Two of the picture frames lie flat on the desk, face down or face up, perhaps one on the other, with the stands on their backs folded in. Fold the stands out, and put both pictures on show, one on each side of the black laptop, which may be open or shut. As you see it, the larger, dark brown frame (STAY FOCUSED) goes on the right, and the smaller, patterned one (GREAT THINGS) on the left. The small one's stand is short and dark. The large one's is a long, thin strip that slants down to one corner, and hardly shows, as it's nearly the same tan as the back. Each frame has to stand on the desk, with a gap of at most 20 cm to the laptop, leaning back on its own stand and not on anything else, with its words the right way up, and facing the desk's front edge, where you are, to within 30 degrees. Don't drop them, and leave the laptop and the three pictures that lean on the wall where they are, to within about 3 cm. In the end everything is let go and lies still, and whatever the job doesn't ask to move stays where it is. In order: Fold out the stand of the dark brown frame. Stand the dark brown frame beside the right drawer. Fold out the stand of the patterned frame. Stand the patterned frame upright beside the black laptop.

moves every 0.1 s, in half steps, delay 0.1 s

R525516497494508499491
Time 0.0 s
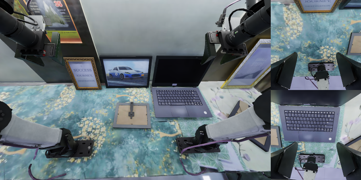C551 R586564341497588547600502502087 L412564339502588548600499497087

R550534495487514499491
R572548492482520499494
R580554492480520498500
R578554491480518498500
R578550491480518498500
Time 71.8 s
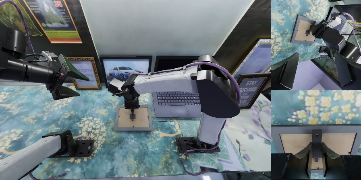C551 R496632320505591541600495499019 L446575316551571548564431533079

R508458510560506501490
R508460507560506501490
R509460505560506501490
R508462502559506503490
R509464501557506502490
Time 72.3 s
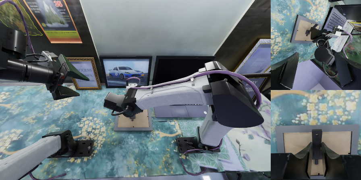C551 R495629319506573568600495497019 L446575316551571548564431533079

R509466501556506504490
R503442507535504507490 L500502500
R499418513516504512490 L502502501
R495398520505506515490
R479384527498504527490
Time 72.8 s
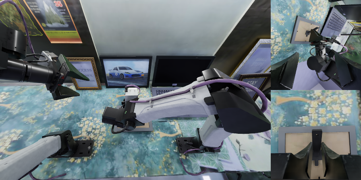C551 R495626316505559580600495498019 L446575316551571548564431533079

R463374534490502540490 L500502504
R458382542484502549490 L500504504
R453392546482500552490 L500504504
R448400551483498555490 L500504504
R441398555483496560490 L500504504
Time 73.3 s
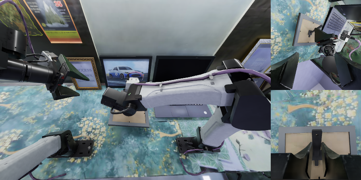C551 R491618322498570571599509494019 L446575316551571548564431533079

R436386559486494566490 L501506505
R432372562487494572490 L501506505
R440378545496494561490 L501506505
R447384529506494548490 L501506503
R446386528506494548490 L501506503
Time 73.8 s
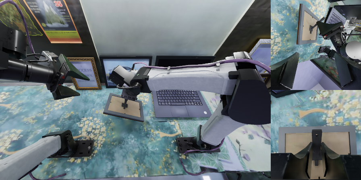C551 R487615330484579559595528489019 L446574316551571548564431534079

R444380534503496553490 L501506503
R442374542502498558490 L500508504
R451378543507500551490 L498508503
R451382538509500547490 L498508503
R451386531510498546490 L498506503
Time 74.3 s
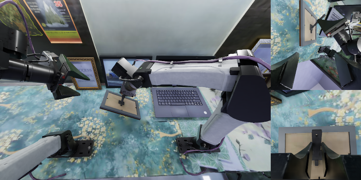C551 R484612332474581552592537488019 L447575316552571548564431534079

R450388533510498546490 L498506503
R454390538510500546490 L498506503
R453390539511502544490 L498506503
R453390539509502543490 L498506503
R451392538509502543490 L499506502
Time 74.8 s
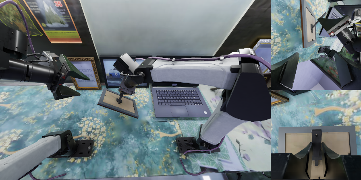C551 R481610334466581548589544487019 L447575316552571548564431534079

R456400534511502539490 L499504502
R462412531513504533490
R466416526512504531490
R467416527513504529490
R467416527513504529490
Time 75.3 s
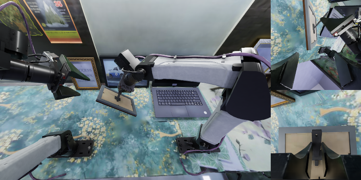C551 R479606335462580547586549487019 L446575316551571548564431534079

R467418527513504529490
R468416530513504529490
R468416530513506529490
R468418530515506530490
R471418529514506527490
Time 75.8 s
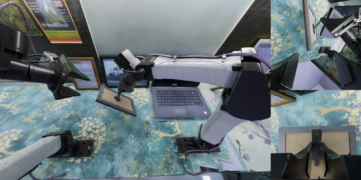C551 R479606335461580546586550487019 L446575316551571548564431534079

R471418529514506527490
R471418529514506527490
R471418529513506529490
R471418529513506529490
R473424526512506526490
R478432522512504523490
R479434520512504523490
R479434520512504523490
R479434520510504522490
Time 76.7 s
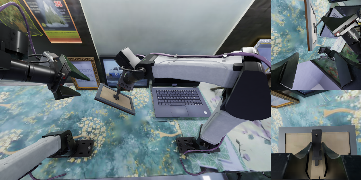C551 R478604336459578547584552487019 L446575316551571548564431534079

R480436518511504521490
R480436518511504521490
R480436518511504521490
R480436518510504522490
R480436518510504522490
R482440517509504520490
R486444515510502518490
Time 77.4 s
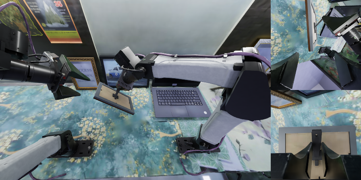C551 R477603337458577548583554487019 L446575316551571548564431534079

R487444513508502517490
R487446513508502517490
R487448513508502517490
R487448513508502517490 L513526506498496496500
R489448514508502517490 L525554513494494494500
R490448513508502517490 L534572518492492493500
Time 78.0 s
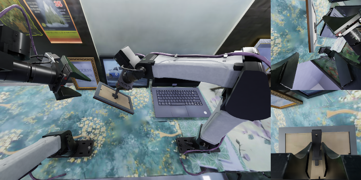C551 R477603337457576548583554488019 L448578316552572547564431535079

R490448513508502517490 L531566530495488492500
R488448512508502517490 L520536533501486494500
R488448512510502515490 L517522538507488497500
R488448512508502514490 L519514542510490499500
R488448512508502514490 L521520539508494498500
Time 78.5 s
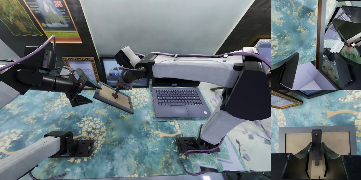C551 R476603337457576549583554487019 L454591318552573544561432541079

R488448512507502516490 L518520536505494499500
R492454509508502514490 L513518536505494499500
R492456509508502514490 L508510529504496500500
R492456509508502514490 L504504521504496500475
R492456509508502514490 L500500516503496499475
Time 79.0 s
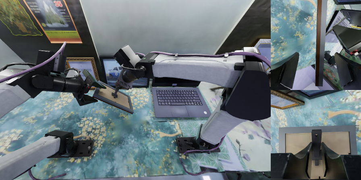C551 R476602338457576549583555488019 L457595322552572546560431540075

R492456509508502514490 L499502513502498501485
R492456509506502513490 L499502509
R495458509506502513490 L499502509
R496460507505502510490 L499502506
R497462505505502510490 L499502506500498500477
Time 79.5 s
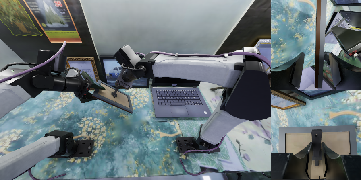C551 R476601338456575549582556488019 L457595323552571547559430540055

R495462504505502510490 L499502506500498500477
R495462504505502510490 L499502506500498500486
R495462504505502510490 L499502506
R495462504505502510490 L499502506
R496462502505502510490 L499502506
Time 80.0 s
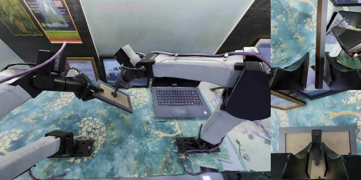C551 R476601338456575550582557488019 L457595323552571547559430540033

R496466502504502509490 L499502506499500502467
R496474502503500507490 L498502503499500502467
R497478505503502507490 L497508498496500502483
R497478505504502505490 L496510495495500504487
R497478505504502505490 L496510495495500504487
